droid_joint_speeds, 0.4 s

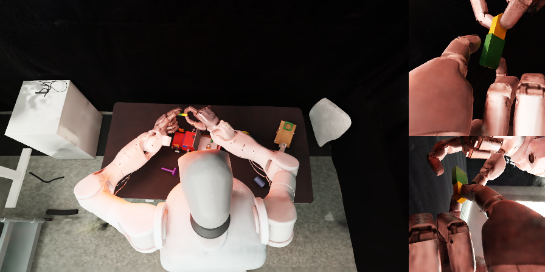R joints 60 -23 14 78 -100 -45 11, 507 90 278, 30 92 -24, -74 7 -67, 6, tips -45 -86 191, -45 -99 193, -28 -77 96, -8 -81 90, 9 -89 81. L joints 67 -60 6 96 13 -3 9, 529 119 270, 29 -87 39, 62 -13 -77, 35, tips -54 71 196, -53 115 196, -29 79 95, -10 81 92, 9 88 82. Camera -14 21 1248, 38 -2 -92, -5 -100 0

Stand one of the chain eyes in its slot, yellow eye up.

[0.10, -0.39, -0.12, 0.40, -0.07, 0.26, 0.39, 1.00, 0.000, 0.000, 0.000, 0.000, 0.000, 0.000, 0.000, 0.000, 0.000, 0.000, 0.000, 0.000, 0.000, 0.000, 0.000, 0.00, 0.00, 0.00, 0.00, 0.00, 0.00, 0.00, 0.62, 0.000, 0.000, 0.000, 0.000, 0.000, 0.000, 0.000, 0.000, 0.000, 0.000, 0.000, 0.000, 0.000, 0.000, 0.000]
